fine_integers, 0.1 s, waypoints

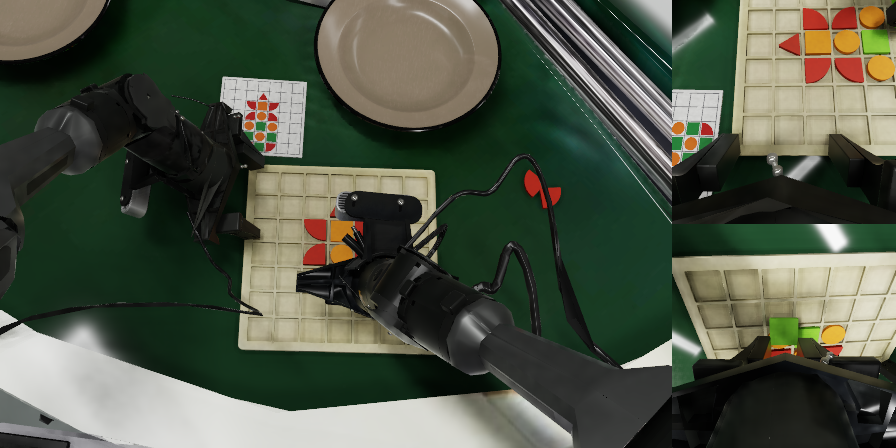R 259 -45 36, 31 11 -94, -11 99 8, 24. L 347 98 21, 8 -49 -87, -99 -11 -3, 76. Camera -7 -1 865, 37 0 -93, 12 -99 5
25868,-4507,3553,-1381,28149,1389,2388,34668,9810,2075,20463,-18493,5677,7584

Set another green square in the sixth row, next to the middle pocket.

26000,-4224,3464,-1501,28006,1526,1146,33415,9824,862,20357,-18474,4996,7587
